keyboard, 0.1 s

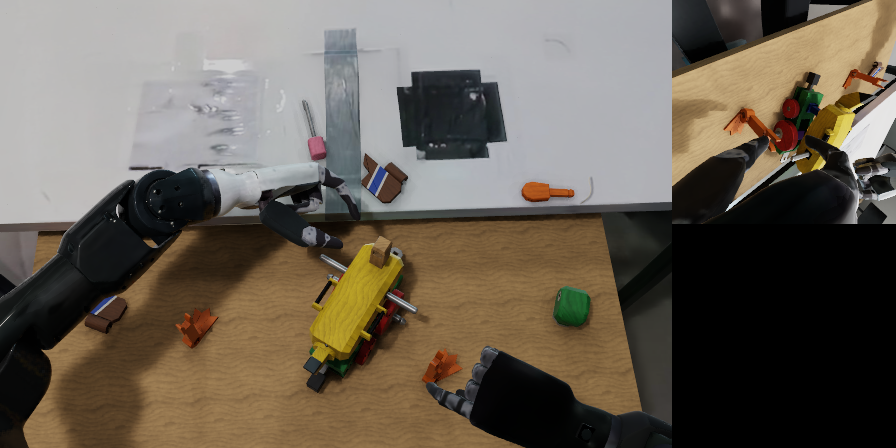R 128 835 174, -52 76 40, -79 -60 11, 37, tips 0 100 170, 1 154 187, -13 98 116, -31 103 119, -51 105 116. L 10 799 360, 84 25 -48, 48 8 88, 36, tips 36 89 175, 37 142 185, 37 94 119, 53 96 115, 70 102 112. Camera 905, 0 91 42, 100 0 0

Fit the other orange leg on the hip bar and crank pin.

R> d1 r1 w2 k2 e3 j2 z6 L> f1 z6
